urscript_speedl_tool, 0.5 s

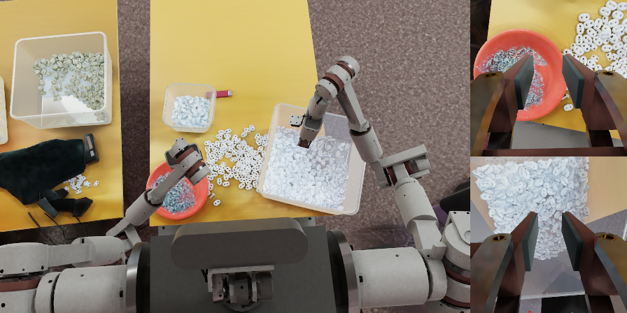R 185 1086 391, 1 100 2, 31 -2 95, 24. L -153 1149 343, -7 98 20, 96 1 29, 30. Camera 1302, -1 95 30, 100 1 0

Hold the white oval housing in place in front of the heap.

speedl(in_tool([0.040, -0.018, 0.006, 0.00, -0.04, -0.25]), a=5) # right
rq_move(180) # right
speedl(in_tool([-0.041, 0.031, 0.014, 0.04, 0.18, -0.05]), a=5) # left
rq_move(161) # left
